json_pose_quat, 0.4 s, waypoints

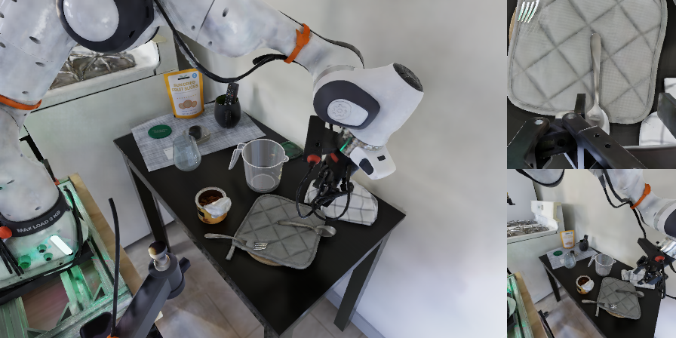R 538 -347 133, -19 28 -94, 79 61 2, 60. Camera 86 -670 691, 47 59 -66, 78 -63 -1
{"arm": {"position": [0.538, -0.347, 0.133], "rotation": [0.149, -0.432, -0.885, -0.086], "gripper": 0.060}}

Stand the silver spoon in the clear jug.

{"arm": {"position": [0.542, -0.385, 0.102], "rotation": [0.175, -0.436, -0.878, -0.089]}}
